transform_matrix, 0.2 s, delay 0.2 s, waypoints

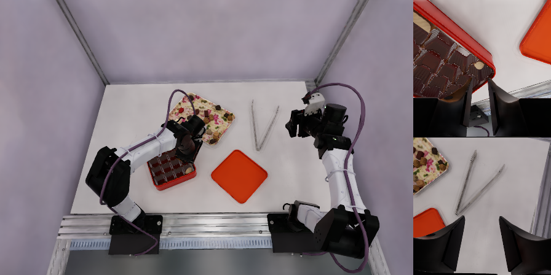R 331 -314 219, 83 23 -51, 26 -97 0, 61. L 232 102 97, 18 -13 -98, -42 -91 4, 28. Camera -158 17 966, 50 1 -87, -1 -100 -2
right matrix: 0.495 0.260 0.829 0.331 0.130 -0.966 0.225 -0.314 0.859 -0.004 -0.512 0.219; gripper: 0.061
left matrix: 0.890 -0.421 0.176 0.232 -0.404 -0.906 -0.125 0.102 0.212 0.041 -0.976 0.097; gripper: 0.028

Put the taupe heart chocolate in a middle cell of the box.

right matrix: 0.495 0.262 0.829 0.330 0.136 -0.965 0.224 -0.314 0.858 0.002 -0.513 0.219; gripper: 0.060
left matrix: 0.689 -0.691 0.217 0.316 -0.647 -0.722 -0.243 0.061 0.325 0.027 -0.945 0.112; gripper: 0.036
